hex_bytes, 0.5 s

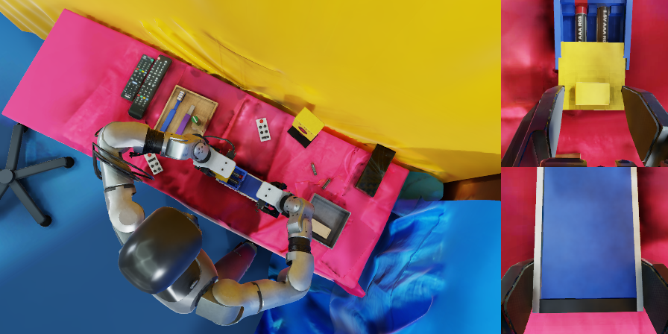R 47 1113 67, -53 80 28, 48 2 87, 66. L -96 1056 145, 31 93 -20, -49 -2 -87, 43. Camera 1131, 0 99 14, 100 0 0

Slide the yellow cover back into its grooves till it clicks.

800800800800800800AF6802802801800800800752
